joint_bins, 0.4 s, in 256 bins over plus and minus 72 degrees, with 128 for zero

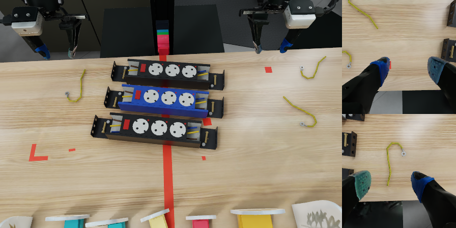R joints -46 26 12 122 29 -6 -47, 165 -239 109, 50 -2 -87, -3 -100 0, 49. L joints 44 -37 -10 121 -36 10 46, 179 241 110, 50 -1 -87, -3 -100 0, 49. Camera 519 -4 543, -41 2 -91, 6 100 0

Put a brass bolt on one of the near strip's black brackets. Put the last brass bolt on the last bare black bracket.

128 128 128 128 128 128 128 135 128 128 128 128 128 128 128 135
